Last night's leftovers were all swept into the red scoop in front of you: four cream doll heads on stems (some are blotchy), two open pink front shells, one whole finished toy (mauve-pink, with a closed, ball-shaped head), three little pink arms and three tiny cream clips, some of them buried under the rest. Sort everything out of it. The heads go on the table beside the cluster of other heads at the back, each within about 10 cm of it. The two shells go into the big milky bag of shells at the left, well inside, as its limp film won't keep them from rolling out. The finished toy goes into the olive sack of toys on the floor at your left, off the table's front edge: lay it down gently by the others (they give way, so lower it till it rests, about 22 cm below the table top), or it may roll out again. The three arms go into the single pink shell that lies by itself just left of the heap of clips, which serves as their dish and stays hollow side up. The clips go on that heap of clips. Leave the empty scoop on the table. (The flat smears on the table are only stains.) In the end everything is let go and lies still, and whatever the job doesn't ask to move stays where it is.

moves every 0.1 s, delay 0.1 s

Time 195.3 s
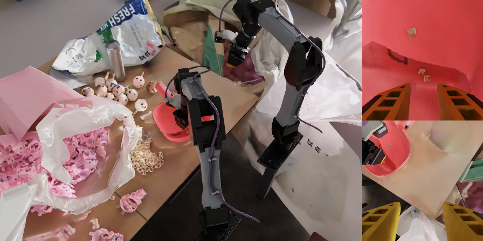C553 R544730495460591498515508599055 L505775452499600500569500572030

L500506499500502500500
L499513497
L499517497
L499517498
L499516502
L499516502
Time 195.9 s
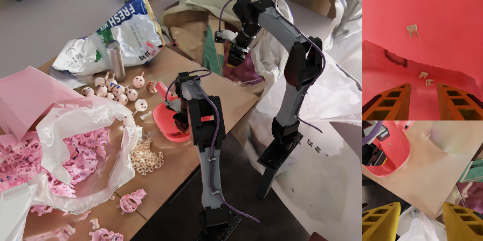C553 R544730495460591498515508599055 L506779451499600499569501572030

L499517501
L499516501
L499511501
L499506501
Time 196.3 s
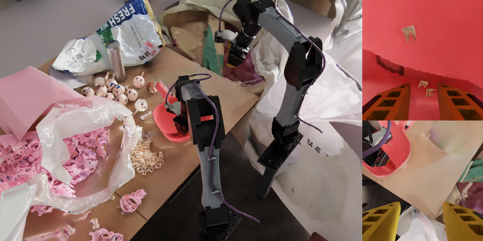C553 R544730495460591498515508599055 L506784451499600500569501572030

L499503500
L499503500
L499503500
L499503500
L499503499500503500469
L499503499500502500469
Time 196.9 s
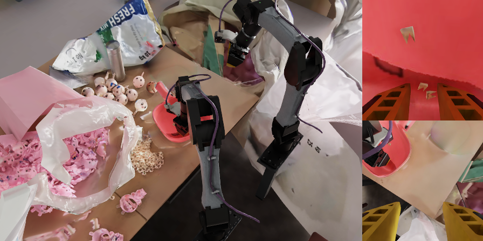C553 R544730495460591498515508599055 L505784451499600499570502572021

L501503501501501498489
L503502501501501498491
L502502501501501498491
L502502501501500498491
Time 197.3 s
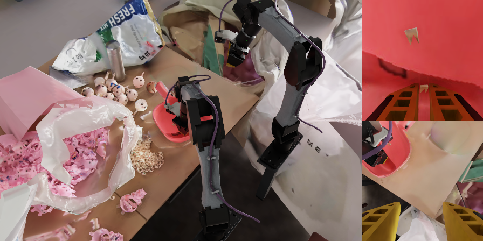C553 R544730495460591498515508599055 L505784451498600499571503570009

L502502501
L502502501
L502502501
L502502501
L502502501
L502502501
L502502501
L502502501
L502502501
L502502501
L502502501
L502502501
L502502501
L502492501
L502481501
L502463500
L502446502
L499429499
